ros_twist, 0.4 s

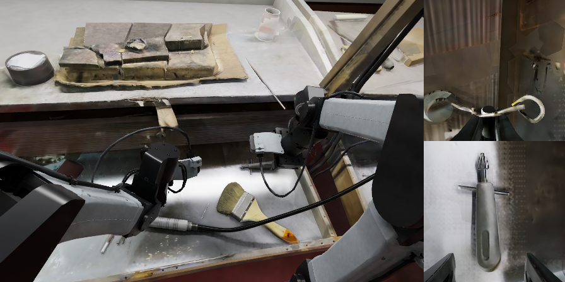R 332 -301 71, 20 13 -97, 97 -15 18, 55. L 387 8 89, 86 -12 -49, -49 0 -87, 11. Camera 46 -5 615, 55 -20 -81, -21 -97 10

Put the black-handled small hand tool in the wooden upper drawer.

right_twist: {linear: {x: 0.005, y: -0.005, z: -0.019}, angular: {x: 0.00, y: 0.00, z: 0.00}}
right_gripper: {position: 0.056}
left_twist: {linear: {x: 0.000, y: -0.001, z: 0.000}, angular: {x: 0.00, y: 0.00, z: 0.00}}
left_gripper: {position: 0.000}
